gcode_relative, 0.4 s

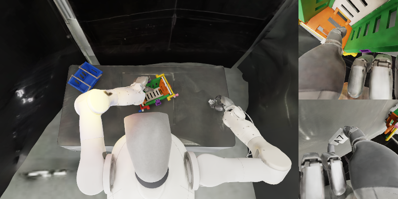R 392 -438 66, 20 42 -89, -73 67 15, 36, tips -50 -71 199, -48 -119 200, -25 -77 96, -5 -80 91, 13 -87 82. L 526 -16 89, 9 -41 -91, 96 29 -4, 58, tips -52 63 198, -51 132 199, -25 77 98, -4 79 93, 14 85 83. Camera 47 2 1210, 32 -1 -95, -3 -100 0

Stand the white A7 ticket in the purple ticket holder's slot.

T1 G91 G1 X-7.2 Y52.2 Z23.2 A23.8 B4.3 C-14.5 S0.0
T2 G91 G1 X0.0 Y0.0 Z0.0 A0.0 B0.0 C0.0 S60.4
